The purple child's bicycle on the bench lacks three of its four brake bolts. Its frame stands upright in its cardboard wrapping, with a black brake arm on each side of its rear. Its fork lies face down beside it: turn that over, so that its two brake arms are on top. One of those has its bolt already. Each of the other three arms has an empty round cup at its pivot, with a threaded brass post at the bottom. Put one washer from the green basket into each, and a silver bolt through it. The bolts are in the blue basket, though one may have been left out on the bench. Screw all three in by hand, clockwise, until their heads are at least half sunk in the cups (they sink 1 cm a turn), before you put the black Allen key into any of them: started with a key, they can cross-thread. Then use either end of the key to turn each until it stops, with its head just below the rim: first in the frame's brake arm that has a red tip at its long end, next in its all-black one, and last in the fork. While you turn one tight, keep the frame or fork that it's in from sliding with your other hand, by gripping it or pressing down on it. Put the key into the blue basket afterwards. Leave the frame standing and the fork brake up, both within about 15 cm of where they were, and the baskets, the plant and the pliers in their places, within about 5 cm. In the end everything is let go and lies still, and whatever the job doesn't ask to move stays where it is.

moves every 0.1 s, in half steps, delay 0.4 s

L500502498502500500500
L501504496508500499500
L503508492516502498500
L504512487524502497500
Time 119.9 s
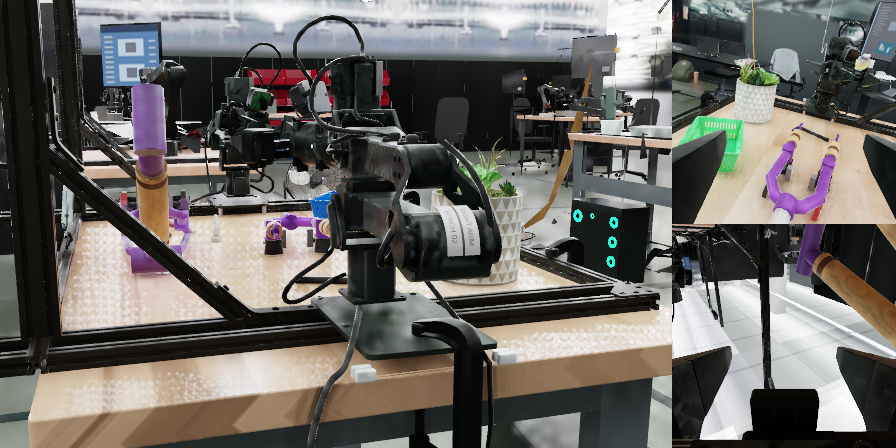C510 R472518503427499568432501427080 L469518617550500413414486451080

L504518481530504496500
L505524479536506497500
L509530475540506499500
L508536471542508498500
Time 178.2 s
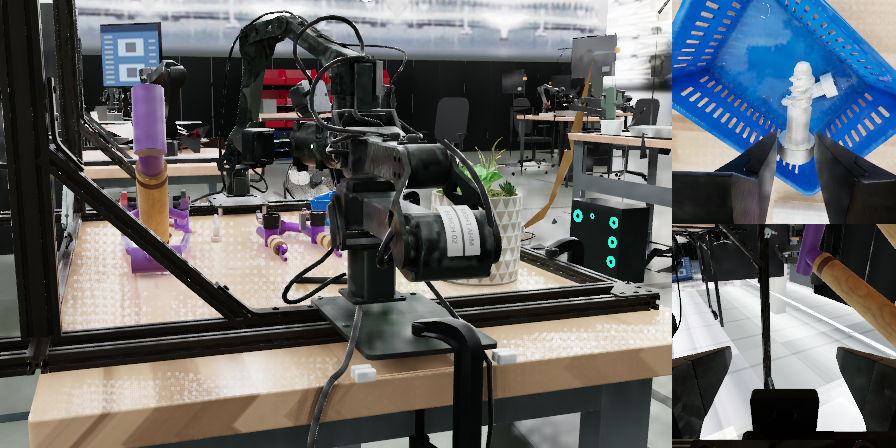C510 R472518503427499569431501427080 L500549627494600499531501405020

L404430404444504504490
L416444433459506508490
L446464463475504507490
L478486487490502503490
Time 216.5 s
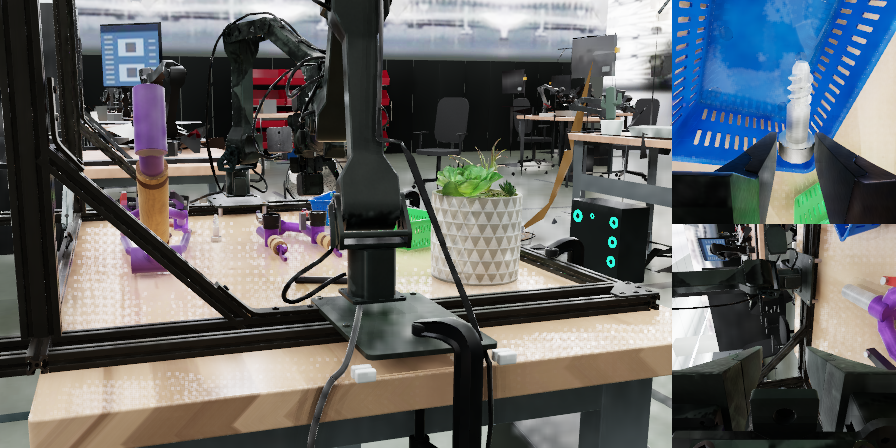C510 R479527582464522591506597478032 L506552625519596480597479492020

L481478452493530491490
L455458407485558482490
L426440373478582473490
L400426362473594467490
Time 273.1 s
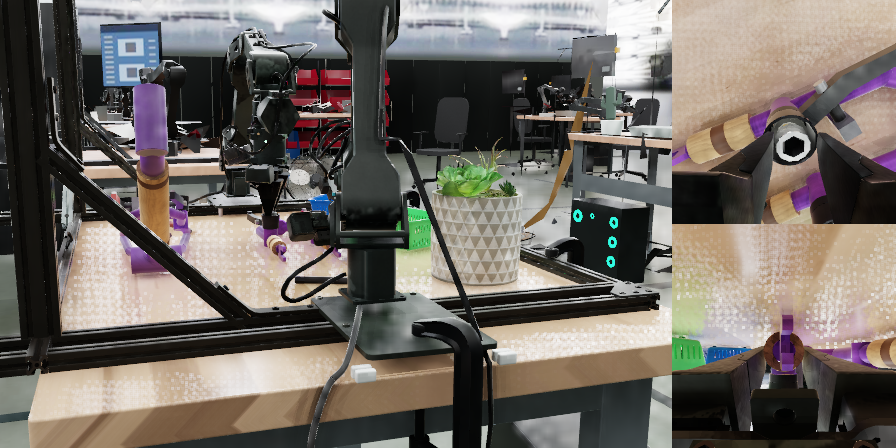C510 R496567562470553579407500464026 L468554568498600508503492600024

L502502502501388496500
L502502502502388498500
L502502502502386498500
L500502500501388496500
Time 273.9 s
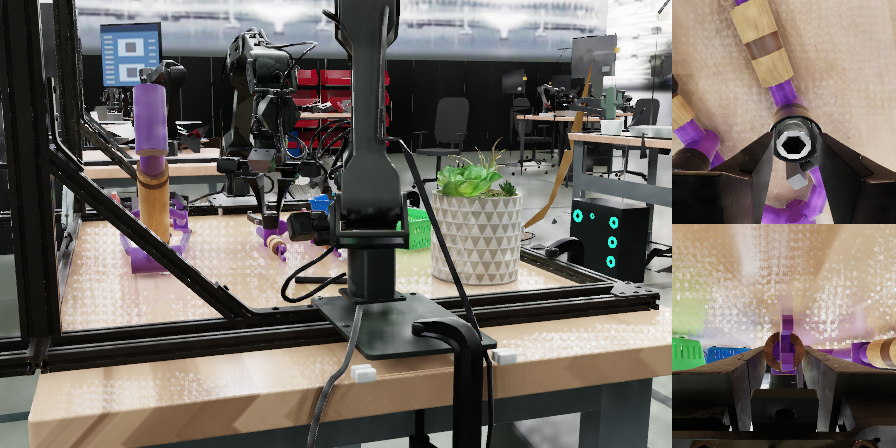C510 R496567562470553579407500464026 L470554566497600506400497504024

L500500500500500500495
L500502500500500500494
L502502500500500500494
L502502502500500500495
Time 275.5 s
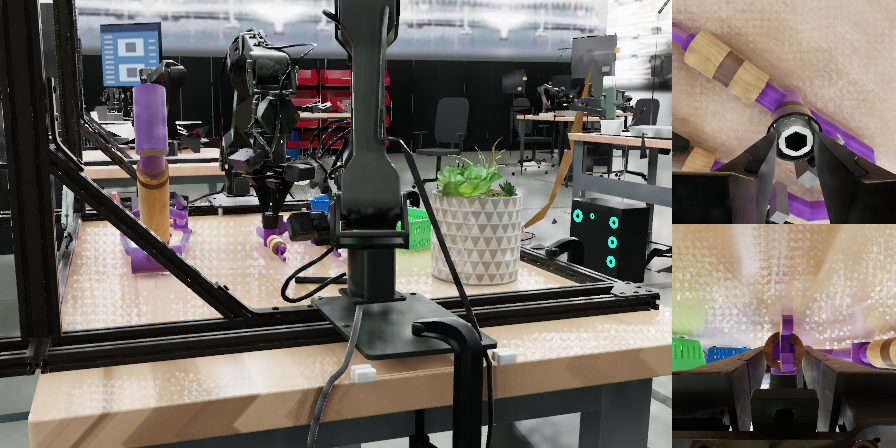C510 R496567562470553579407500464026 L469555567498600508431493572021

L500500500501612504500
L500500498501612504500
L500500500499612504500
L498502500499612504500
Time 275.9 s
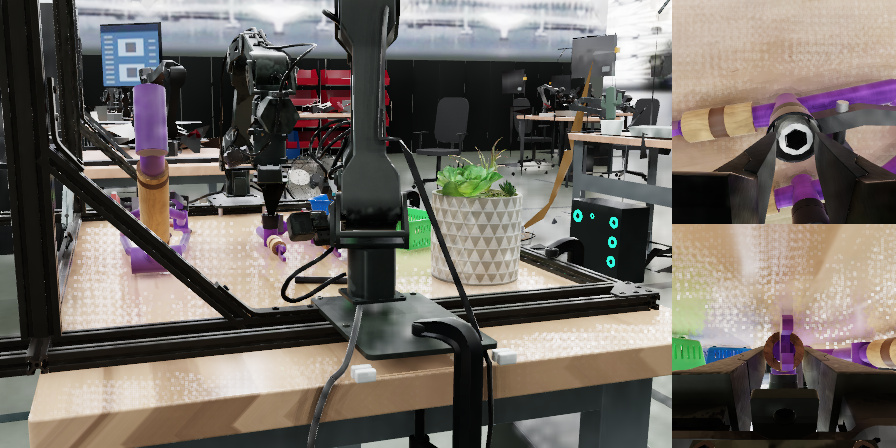C510 R496567562470553579407500464026 L469555567499600507501493600021

L498504502501610504500
L498502502502566502500
L500500502500524500507
hold
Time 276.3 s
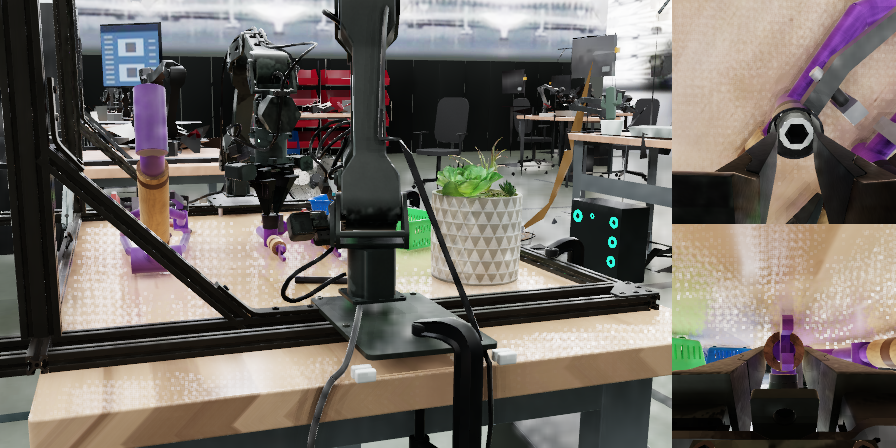C510 R496567562470553579407500464026 L469554567500600505571496570019

hold
hold
L500502502502498500507
R500500500500500500515 L500500502502498500519
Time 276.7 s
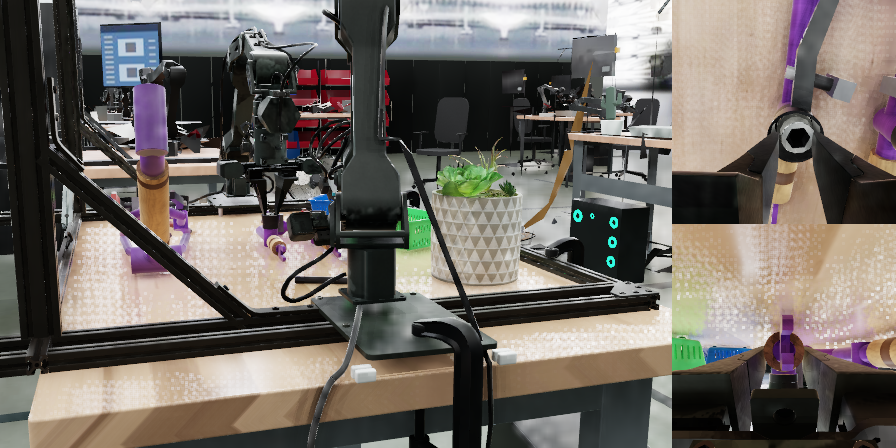C510 R496567562470553579407500464026 L469554568500600505593498538018

R500500500502500500515 L500500502500500500519
R502500500500500500513 L500500502500500500514
hold
hold
hold
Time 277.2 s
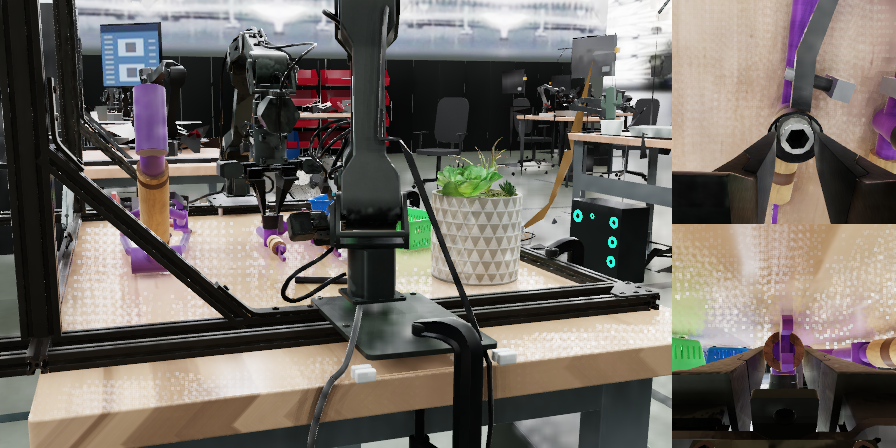C510 R496567562470553579407500464031 L469554568500600506593498538027

hold
R508468483 L499454496
R513436462 L501406496
R518422453 L496382517492500499500
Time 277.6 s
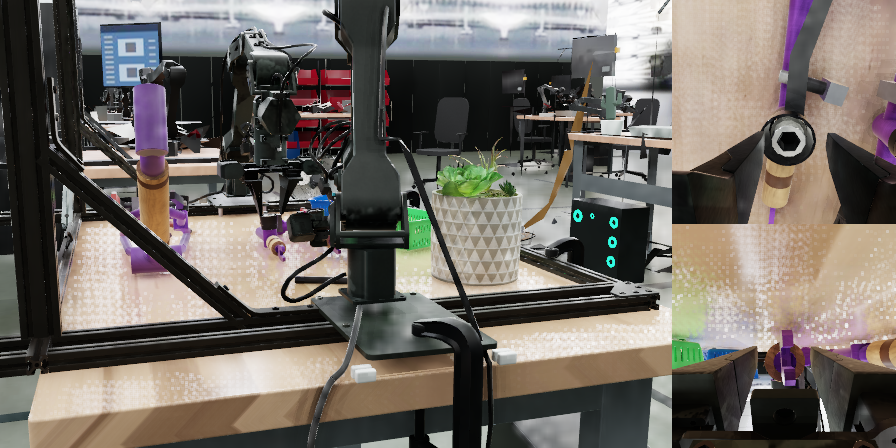C510 R496568561470553579407500464039 L469555569500600507593498538035

R518422453 L491388538485500496500
R511456460493512505500 L493436525488472498500
R503492465485524510500 L497476508494444501500
R499508480489520510500 L500500500500454502500
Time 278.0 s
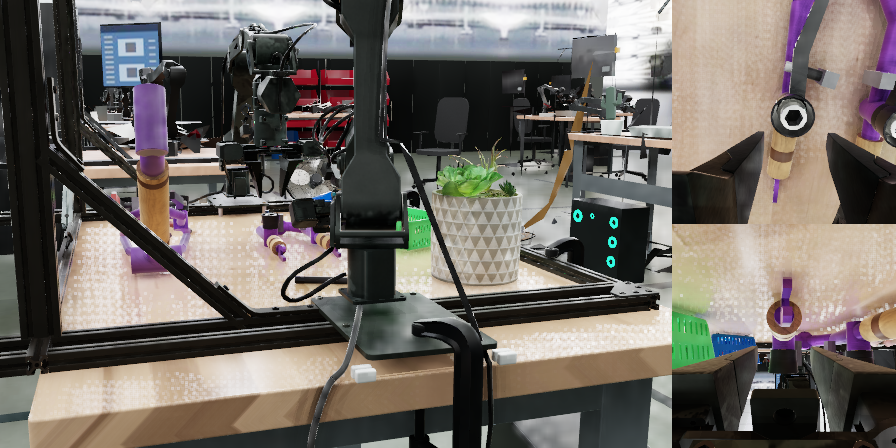C510 R497559557470552580407500464039 L469543568500600506593498538035

R502506482489522510500 L500500500500456500500
R499506476486526512500 L500498500498446500500
R499506480489520508500 L500498500498456502500
R501508480487520508500 L500498500498456502500
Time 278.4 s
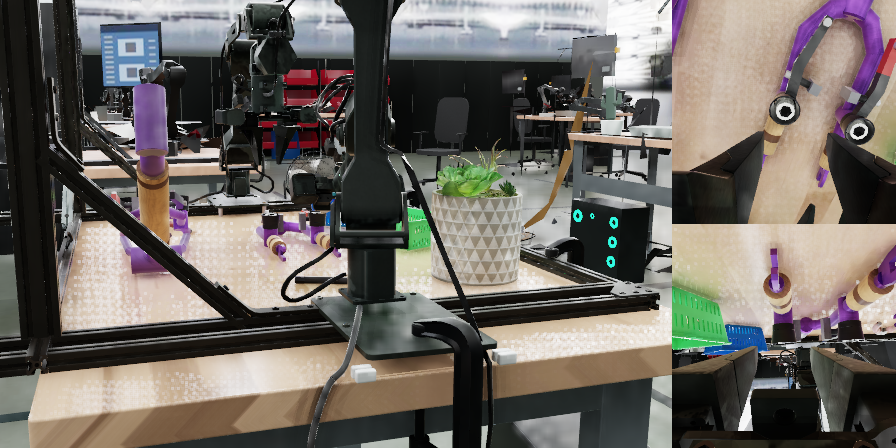C510 R499552550475556579404495473039 L468532572501600500582499557035

R501506476485524510500 L500498500498446502500
R499506480489520510500 L500500500500456502500
R499506480489522510500 L500498500500454502500
R501508476485526510500 L500498500498444502500
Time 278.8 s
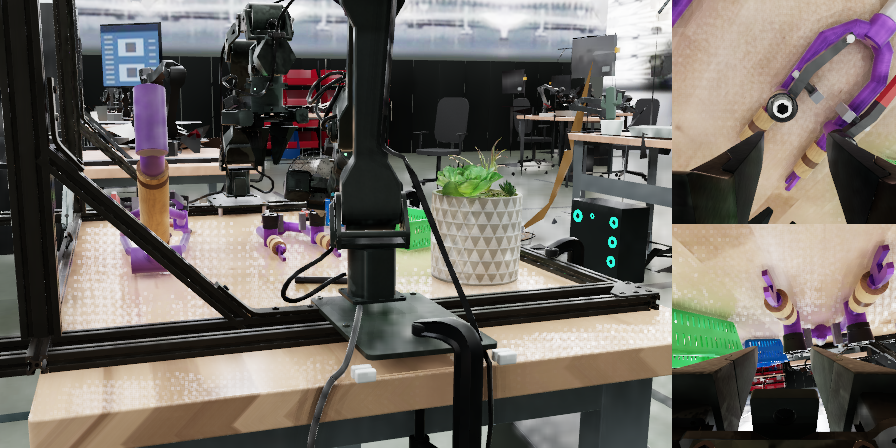C510 R499553546483560578401488488039 L468533571501600500561499579035

R500504482489520510500 L498498502498456500500
R502504482489520510500 L498500502500456502500
R499506476487524510500 L500498500500446502500
R499506480489520508500 L500498500498456502500
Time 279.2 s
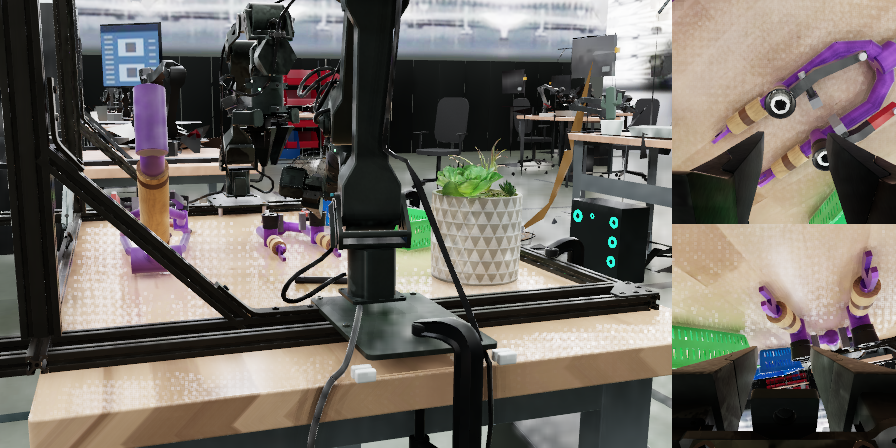C510 R499554542491566575402482503039 L468533571501600501531499595035

R499506480489522508500 L500498500498456500500
R501506476485526510500 L500498500500444502500
R501506480489520510500 L500496500500454502500
R501504480489520510500 L500498500498456500500
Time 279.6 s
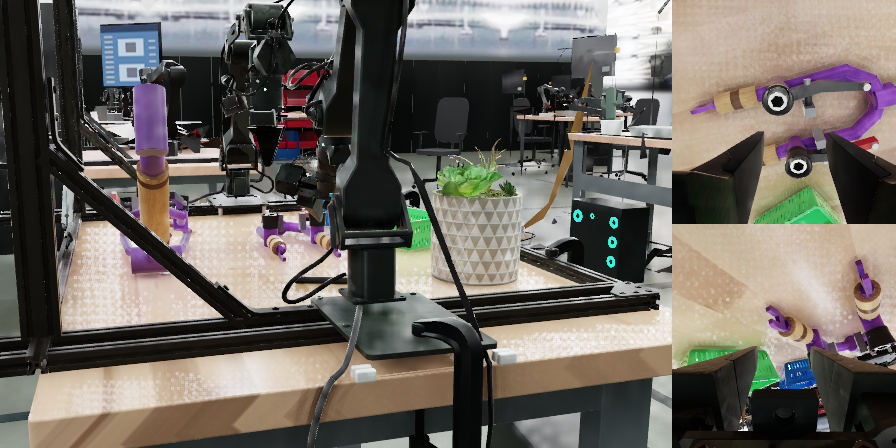C510 R499555537498572570405477521039 L468533570501600502496498600035

R499506476485526510500 L500500500498446500500
R498504482489520508500 L500498500498456502500
R499506480489520510500 L500496500498456502500
R498508474487524512500 L500498500500444502500
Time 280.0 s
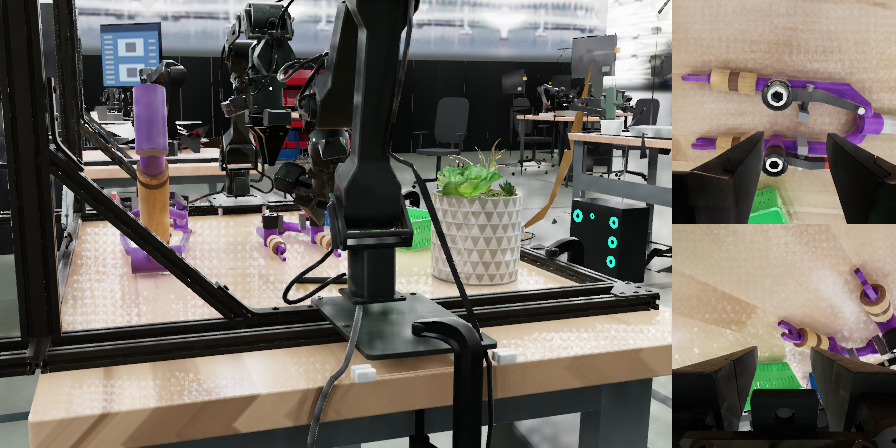C510 R499556533504577564411474537039 L468533570500600502464498593035

R499506480489520508500 L500498500500454500500
R499504480489520508500 L500498500498456500500
R501504478485526510500 L500498500498446502500
R501506480489520508500 L500498500498456502500
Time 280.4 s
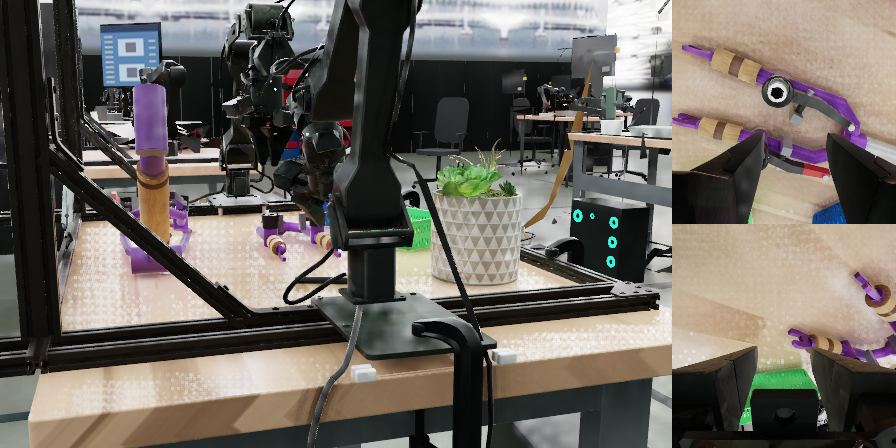C510 R499557528508582556419472551039 L468533570500600502437499578035

R499506480489520508500 L500498500500454502500
R499508476485524510500 L498500500500446502500
R499504480489520510500 L500498500498456502500
R499504480489522510500 L500498502498456500500
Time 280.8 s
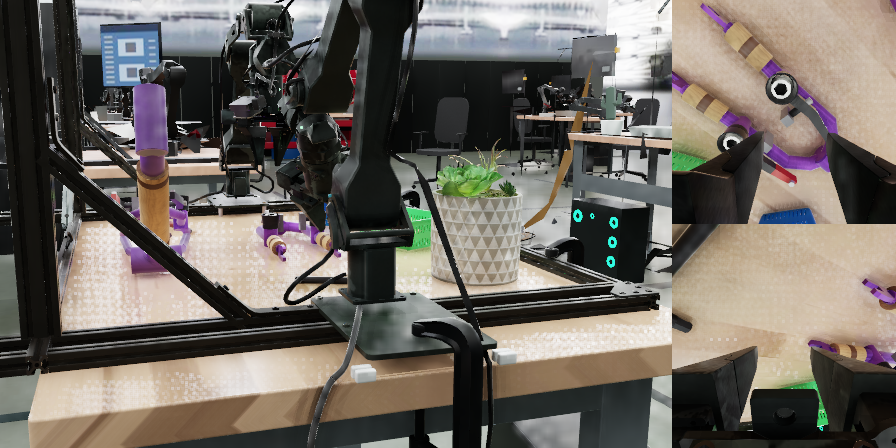C510 R498558524511587548430473566039 L469533570500600501413499550035

R497506476487526510500 L500498502498444502500
R499506480489520508500 L500498500500454502500
R499506480489520510500 L500498500500456502500
R499506476485524510500 L500496500498448500500
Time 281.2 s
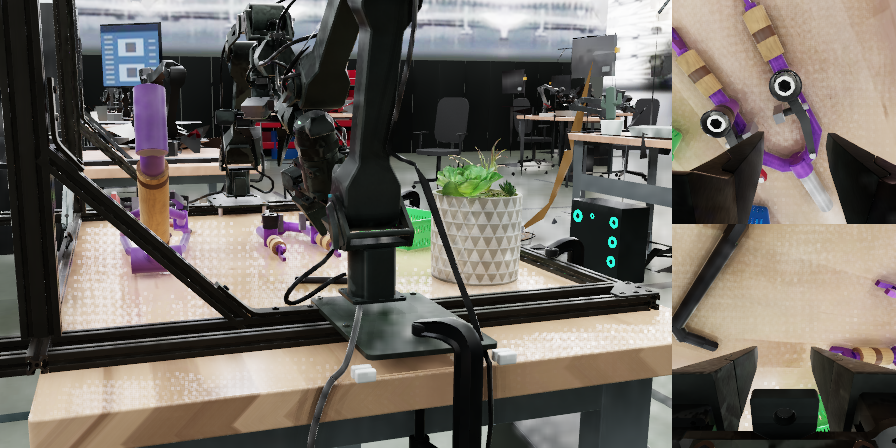C510 R498559520512591539442474577039 L469533570499600501402499522035

R499506478487520508500 L500498500498456500500
R500504482489518508500 L500498500498458500500
R497506480489520510500 L500498500498456502500
R497504480489520510500 L500498500500454502500
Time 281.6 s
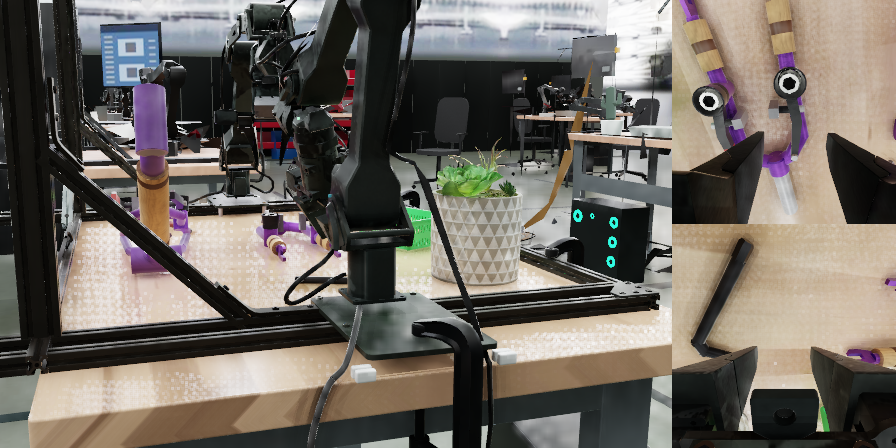C510 R497560515512595529459478588039 L469533570499600501402499482035

R498506482491520507500 L500498500500458502500
R500504484491518507500 L500498500498460502500
R500504482489518508500 L500500500498462502500
R500504484491516507500 L500498500500468500500
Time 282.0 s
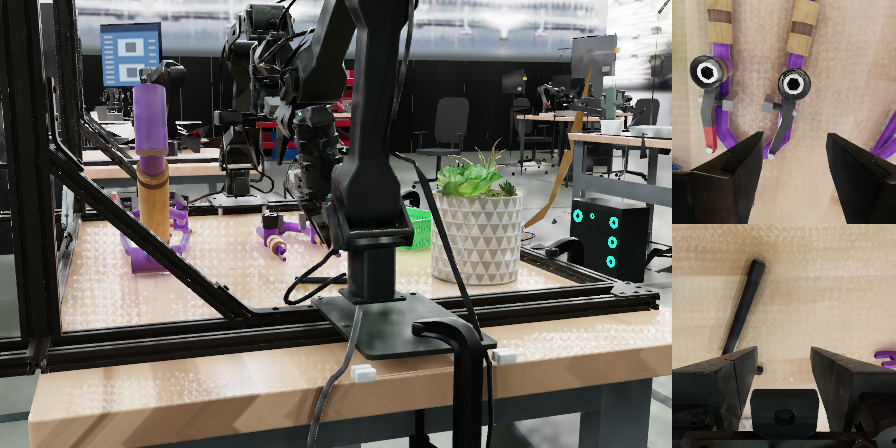C510 R497561511510597521470483594039 L470533570499600500410499457035

R500504486493514505500 L500496500500470500500
R498504486493512505500 L500498500498472500500
R498502488493512505500 L500500500498474500500
R499504490495510505500 L500500500500476500500
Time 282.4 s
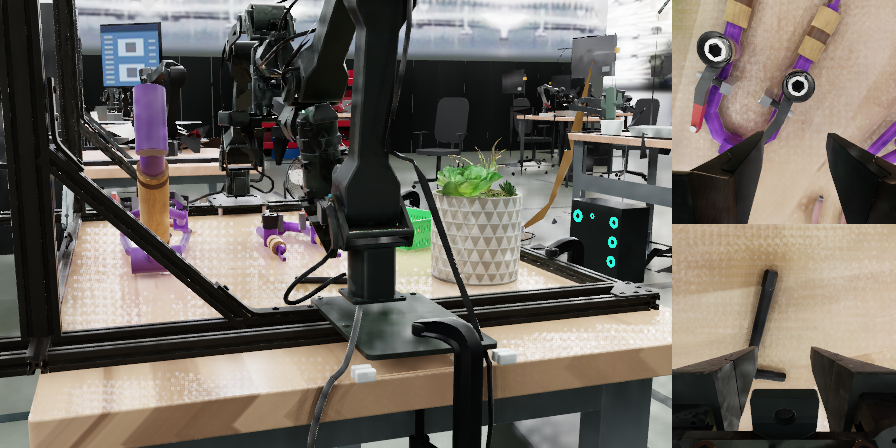C510 R497561507507599513483488598039 L470533570499600500424499435035

R499502490494510503500 L500496500500478500500
R501502490494508503500 L498498500500480502500
R501502492496506503500 L500498502500486502500
R501504492496508503500 L500498500498486500500
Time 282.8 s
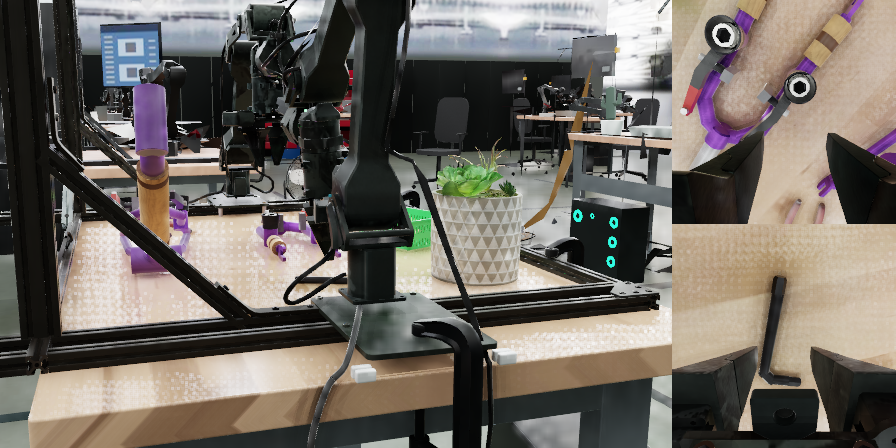C510 R496562505505600509491492599039 L470533570499600500438499422035

R501502492494508503500 L500498500498484500500
R499502492495510505500 L500498500500480500500
R499502490495510505500 L498498500500480500500
R499502490494508503500 L500496500498480500500
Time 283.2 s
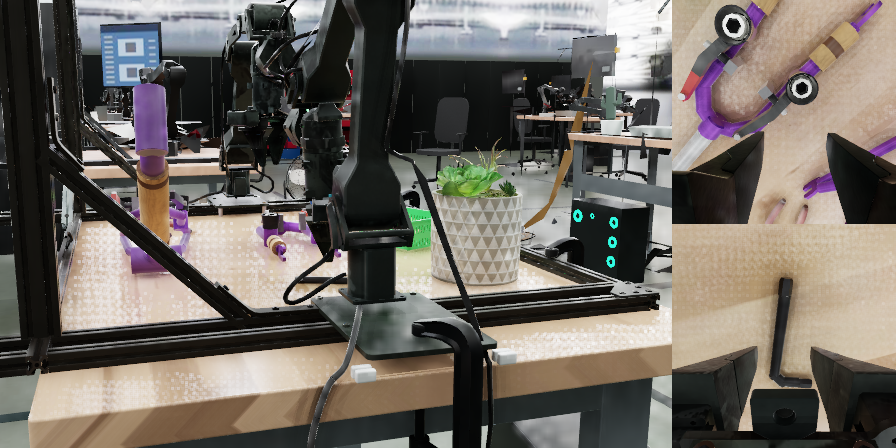C510 R496562503504600505497495600039 L470533571499600500448500415035

R501502490494508503500 L500500502500482502500
R501502490494508503500 L500498500500482502500
R499502492496508503500 L500498500500484500500
R499502494 L500498500498492500500
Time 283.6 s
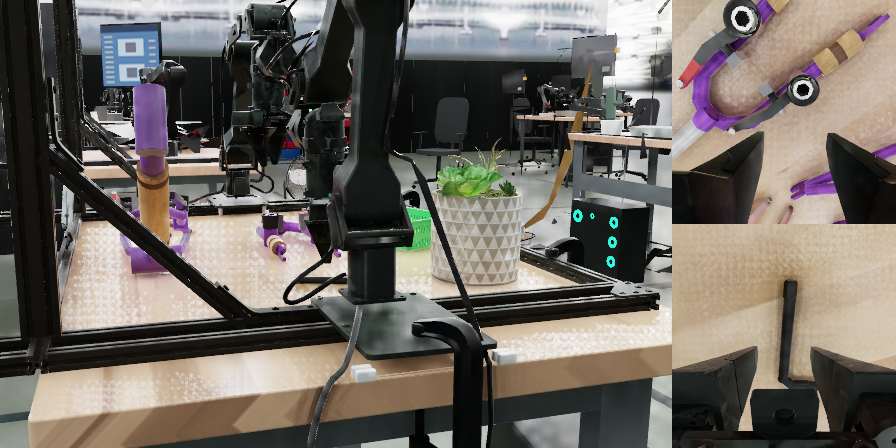C510 R496562502501600502503498600039 L470533571499600500459499409035

hold
hold
hold
hold
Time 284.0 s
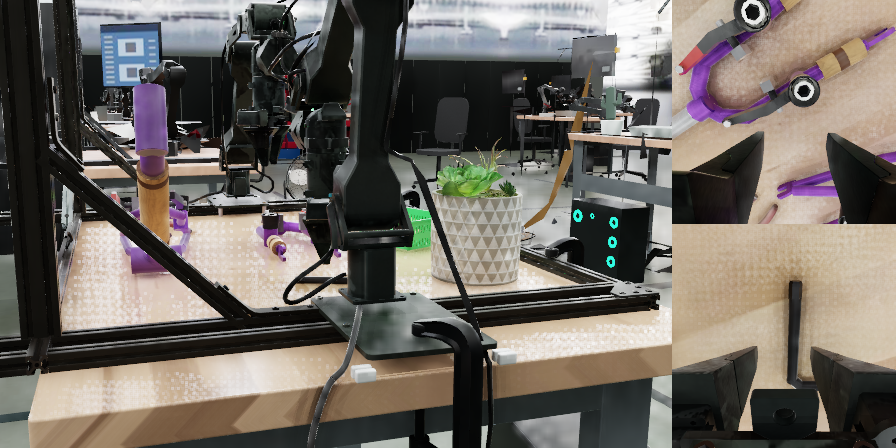C510 R496562501500600500508500600039 L470533571499600500470499405035

hold
L503490504498494500500
L510470513490480499500
L522442527480462501500
L530424542472446504500
L531416552469438506500
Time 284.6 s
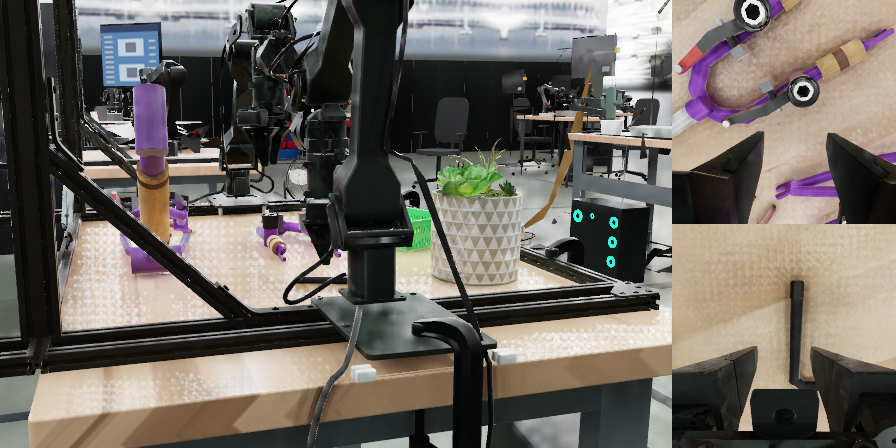C510 R496563500500600499509501600039 L470532571499600499470499404035

L528418557469438506500
L522428556471444506500
L514446546475454506500
L506468531482472504500
